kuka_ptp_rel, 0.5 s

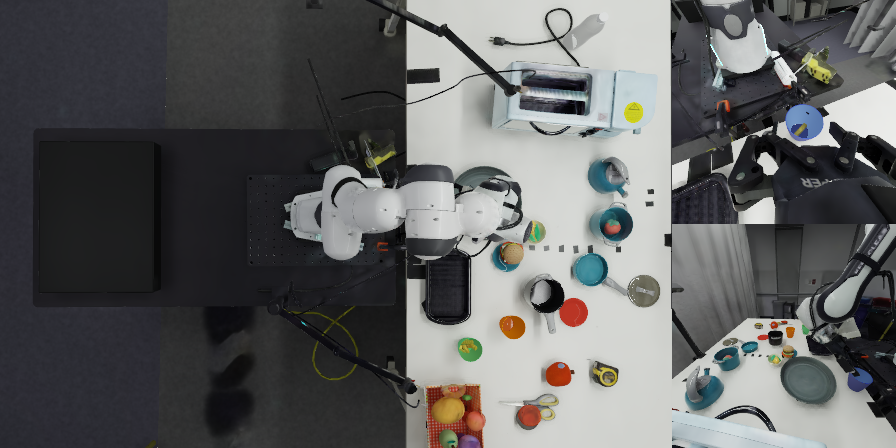R joints -1 20 -2 -134 17 108 8, 298 48 103, -68 31 -66, 40 91 0, 88. Camera -50 -53 1992, 2 1 -100, 100 -1 2

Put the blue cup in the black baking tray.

PTP_REL {A1 0.02, A2 0.33, A3 -0.08, A4 0.18, A5 0.15, A6 -0.18, A7 0.01}
